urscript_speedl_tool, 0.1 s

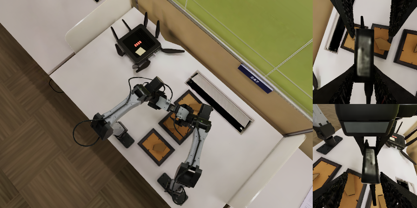R 107 1189 268, -71 54 45, 43 -17 89, 73. L 46 1200 320, 54 84 -9, -47 21 -86, 39. Camera 1384, 0 97 26, 100 0 0

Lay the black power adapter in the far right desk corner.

speedl(in_tool([-0.003, -0.007, 0.027, 0.00, 0.00, 0.00]), a=5) # right
rq_move(93) # right
speedl(in_tool([0.000, 0.000, 0.000, 0.00, 0.00, 0.00]), a=5) # left
rq_move(255) # left
